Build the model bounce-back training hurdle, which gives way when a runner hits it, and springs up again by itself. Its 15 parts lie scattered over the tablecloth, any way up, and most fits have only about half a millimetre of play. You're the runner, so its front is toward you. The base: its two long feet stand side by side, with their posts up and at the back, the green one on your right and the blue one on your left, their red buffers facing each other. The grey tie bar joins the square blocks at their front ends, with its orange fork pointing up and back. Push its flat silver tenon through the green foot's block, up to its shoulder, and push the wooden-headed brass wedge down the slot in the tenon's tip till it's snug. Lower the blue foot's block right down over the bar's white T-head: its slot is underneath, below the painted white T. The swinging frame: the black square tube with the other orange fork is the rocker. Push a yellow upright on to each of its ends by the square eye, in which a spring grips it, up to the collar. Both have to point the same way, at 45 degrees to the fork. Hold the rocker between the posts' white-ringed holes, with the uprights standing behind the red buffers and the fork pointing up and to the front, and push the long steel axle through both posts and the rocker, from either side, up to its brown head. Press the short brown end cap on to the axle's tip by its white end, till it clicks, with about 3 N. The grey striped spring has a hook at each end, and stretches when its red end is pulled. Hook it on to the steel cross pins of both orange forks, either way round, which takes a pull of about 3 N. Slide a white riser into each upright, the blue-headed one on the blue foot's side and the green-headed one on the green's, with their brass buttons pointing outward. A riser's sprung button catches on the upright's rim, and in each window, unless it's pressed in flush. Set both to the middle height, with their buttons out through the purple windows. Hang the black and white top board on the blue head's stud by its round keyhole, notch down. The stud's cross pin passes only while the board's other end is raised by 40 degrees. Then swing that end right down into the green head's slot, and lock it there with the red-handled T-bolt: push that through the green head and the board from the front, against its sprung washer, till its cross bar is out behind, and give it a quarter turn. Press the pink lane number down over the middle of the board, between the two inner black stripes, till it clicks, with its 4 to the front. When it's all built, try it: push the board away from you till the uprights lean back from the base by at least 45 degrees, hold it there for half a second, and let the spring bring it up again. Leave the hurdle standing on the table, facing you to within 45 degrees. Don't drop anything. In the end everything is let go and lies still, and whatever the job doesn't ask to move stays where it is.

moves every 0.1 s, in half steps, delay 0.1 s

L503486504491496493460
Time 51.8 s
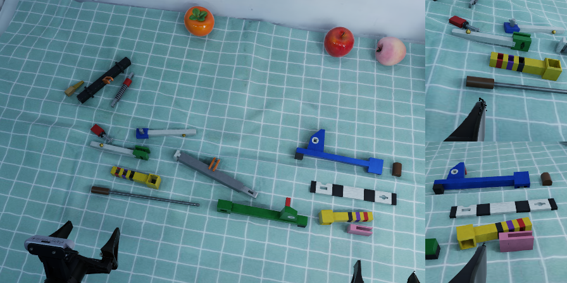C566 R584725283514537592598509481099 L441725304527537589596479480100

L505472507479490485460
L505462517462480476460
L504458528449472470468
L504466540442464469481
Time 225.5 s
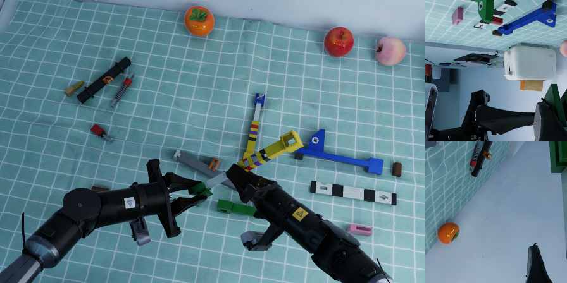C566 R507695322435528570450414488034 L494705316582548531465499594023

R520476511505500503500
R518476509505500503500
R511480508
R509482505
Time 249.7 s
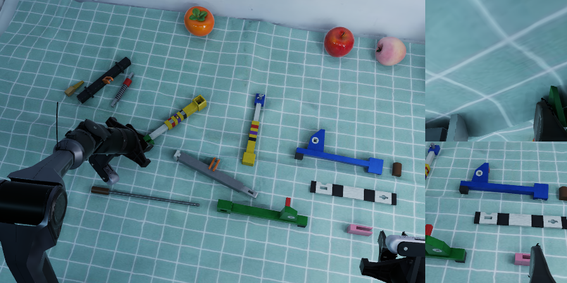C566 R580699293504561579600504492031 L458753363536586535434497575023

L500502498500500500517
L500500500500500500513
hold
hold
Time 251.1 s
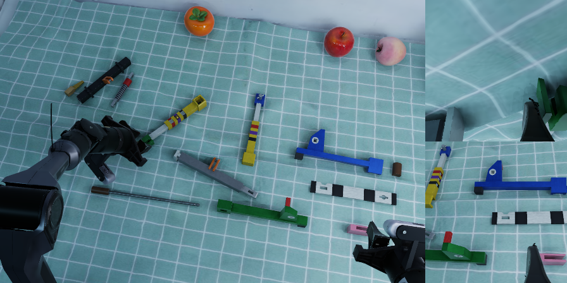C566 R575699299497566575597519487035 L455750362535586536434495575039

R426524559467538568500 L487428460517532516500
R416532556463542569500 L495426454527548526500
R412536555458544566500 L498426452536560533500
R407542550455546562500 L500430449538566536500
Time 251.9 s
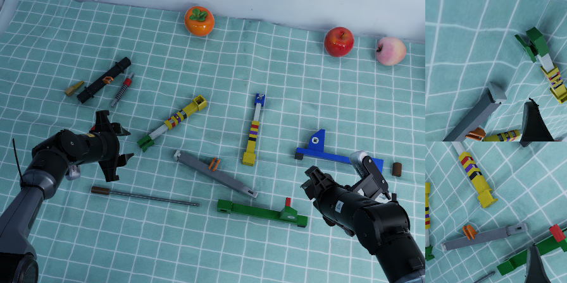C566 R546713317476585548551553432035 L452726350532583546488455589039

R392574520444556540500 L495442444540564546500
R388582510441558534500 L493446442540564548500
R389586504440560530500 L493450442540564548500
R394588495441560524500 L488454441539562552500
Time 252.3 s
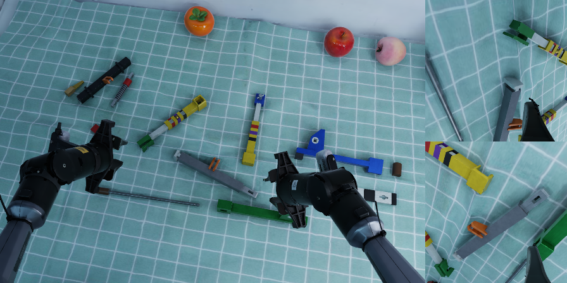C566 R528727322471591530518536408035 L451716342529579554530439573039

R401586488442558519500 L488456441539562552500
R422570484453546512500 L484458442539560554500
R440554481463538508500 L482462442540558556500
R467530483476522504500 L481464442538556559500
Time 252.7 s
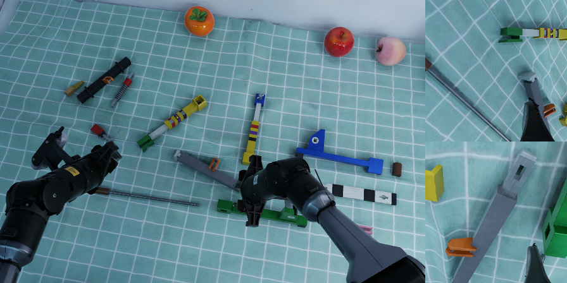C566 R512740321469594514488511401035 L449708333527574562567440543039

R484512486486514502500 L479466445538554561500
R494502489490506502500 L475470445538554561500
R498498490492504503500 L473472446539552563500
R498498490492504501500 L474476450536548561500
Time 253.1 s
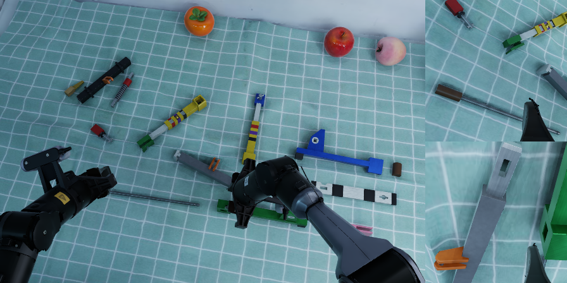C566 R509743321469594511482505402035 L445703324524568569591460507039

R498500490494504501500 L472478454534542559500
R501500492 L476484463526532548500
R501500496 L481488471521524539500
R501500496 L489492484512514524500
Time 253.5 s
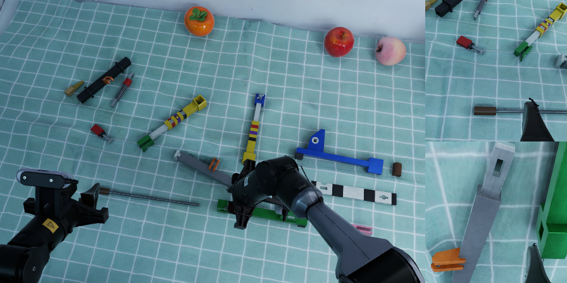C566 R509743320468594510481503402035 L442699317521561576598489481039

L494498491506508513500
L499500496503504506500
hold
L502498498
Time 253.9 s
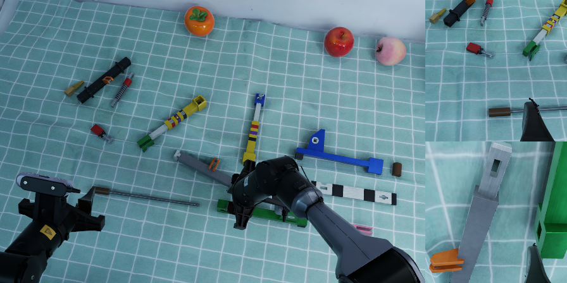C566 R509743319468594509480503402035 L440699315519560578597498477039

L502498498
L502498498
hold
hold
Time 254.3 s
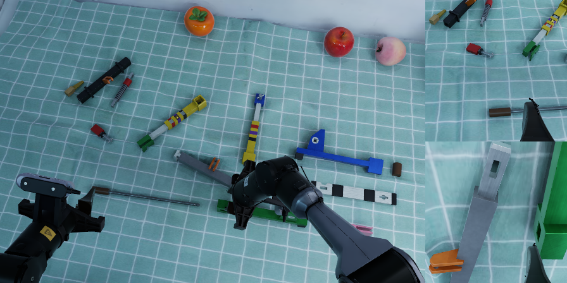C566 R509743319468594509480503402035 L440699315520560578597499477039

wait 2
R494512503
R490524504
R485538507500502502500
R481552507
R481552509
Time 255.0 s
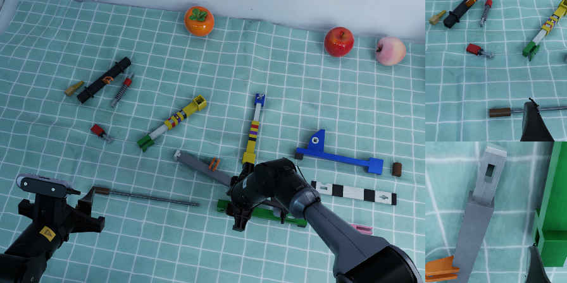C566 R508746319468595508479501402035 L440698315520559578597499476039

R483546509
R487536508
R489528508
R493518507
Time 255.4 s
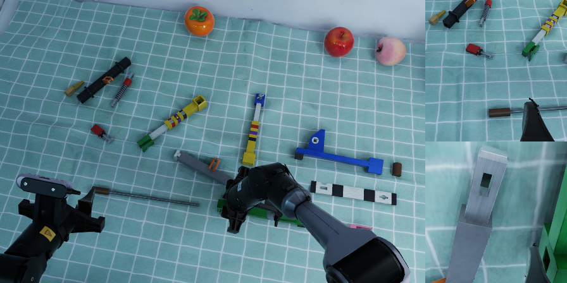C566 R506752319468594508478501402035 L440698315520559578597499476039

R495512505
R495510505
R497508505
R497508505
R497508505
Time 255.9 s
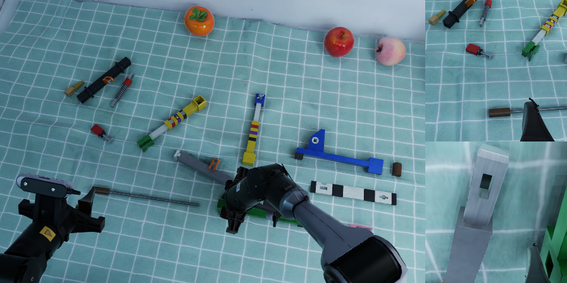C566 R505753319468594508478501402035 L440698315520559578597499476039

R497506505502500500464
R498504502502500500464
R498502502502500500479
R500502500500500500481
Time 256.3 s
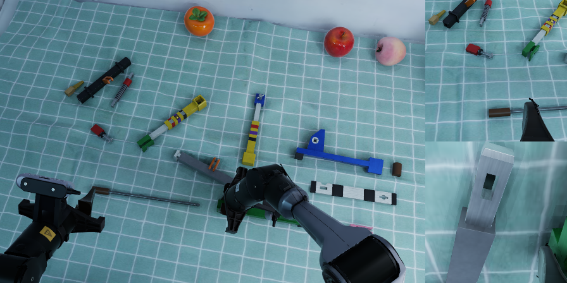C566 R505754320468594508479501402019 L440698315520559578597499476039

R500502500500500500481
R500502500500500500481
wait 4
R502484500 L516498512493514507500
R504468501500498500490 L530498525488526516500
R513456496502488498490 L556500544480546528500
R526446496505476495490 L572504557477560536500
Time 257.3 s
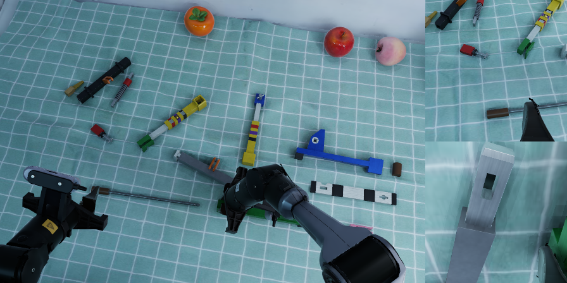C566 R505754320468594508479501402020 L443699317523564574595503468039

R544450487510454488490 L585514561476572536500
R564460483514438484490 L591524562477576536500
R580474479513424482490 L597536559479578532500
R589484471509418480490 L603544558478580528500
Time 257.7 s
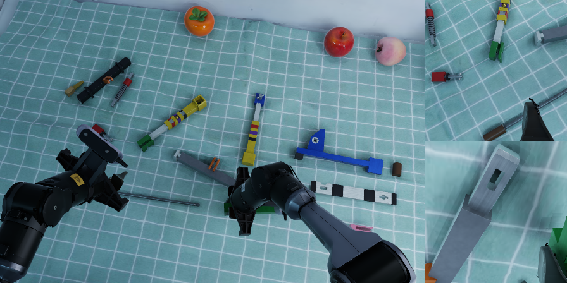C566 R511750317471596504504506400020 L456701327533578553573513433039

R590486469507414481490 L606558554480582524500
R590482467505414481490 L609562547481584519500
R590480465504414485490 L612574539482584515500
R590480465502412486490 L615582532484586513500
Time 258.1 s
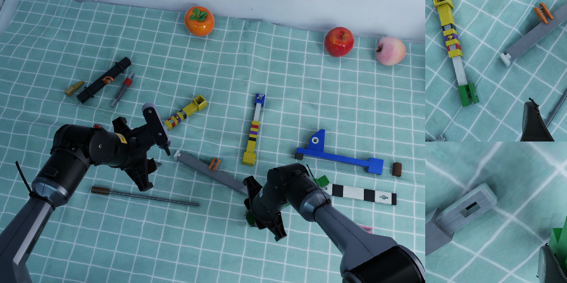C566 R524751311480598495549506413020 L473711336540588525535511407039

R589478463498412490490 L615594522485586507500
R587478462496412490490 L613600512484586503500
R587476462493414493490 L606604501486582498500
R587474460491414495490 L596602493485578496500
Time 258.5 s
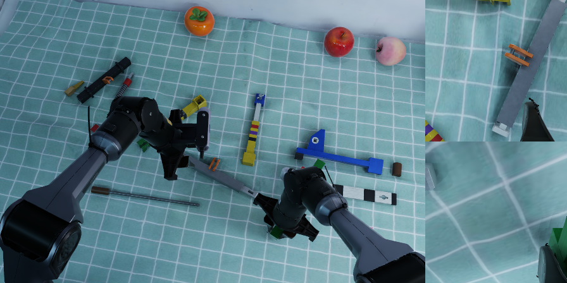C566 R538751305489598485584501446020 L491727341542591498488504401039

R586472458489414498490 L575584488489562494500
R586472456488414500490 L558566484491548493500
R580476457484420501490 L534536486493528495500
R574480460484424503490 L518514489496514499500
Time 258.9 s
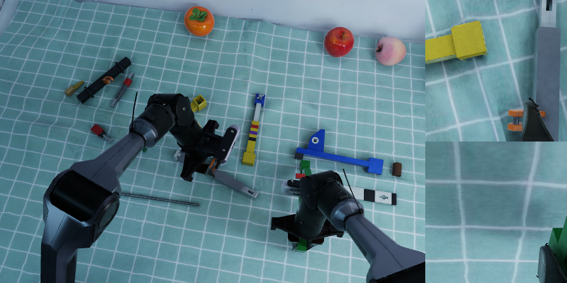C566 R550749298498597475600500491020 L502742341541589480457499410039

R556494471488444502490 L507502493496506501500
R542508481492462501490 L505500493
R527514492496480501490 L503502493
R518516501500490500490 L503504491
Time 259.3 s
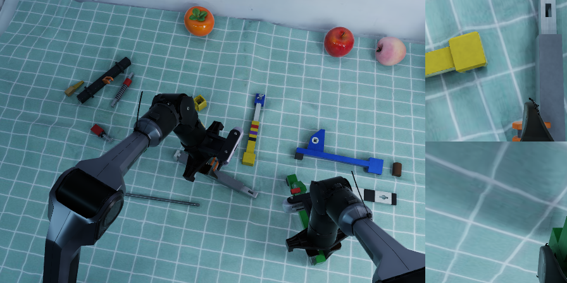C566 R557751292505594467598503522020 L503742340541588478454499411039

R513508508 L503502493
R510500511 L501502496
R510492509
R509490507
